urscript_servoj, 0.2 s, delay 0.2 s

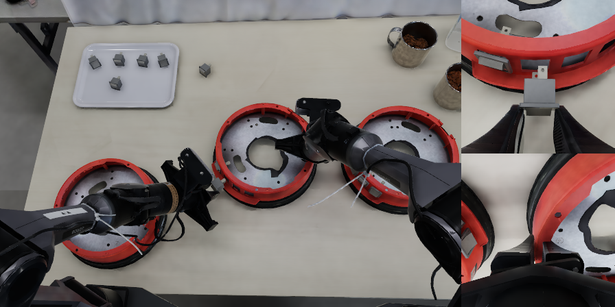R joints 35 110 -64 -16 37 50, 338 -104 63, 27 -2 -96, 5 100 0, 8. L joints -28 91 -24 67 -15 -47, 243 112 61, 38 -45 -81, -77 -64 0, 24. Camera 0 1 853, 38 8 -92, 6 -100 -7
servoj([0.6077, 1.9162, -1.1164, -0.2837, 0.6385, 0.8799]) # right
rq_move(234) # right
servoj([-0.4838, 1.5857, -0.4150, 1.1723, -0.2612, -0.8218]) # left
rq_move(195) # left

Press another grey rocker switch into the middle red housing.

servoj([0.6195, 1.9323, -1.1008, -0.2857, 0.6379, 0.8846]) # right
rq_move(255) # right
servoj([-0.3419, 1.6599, -0.3886, 1.1275, -0.4591, -0.5555]) # left
rq_move(212) # left
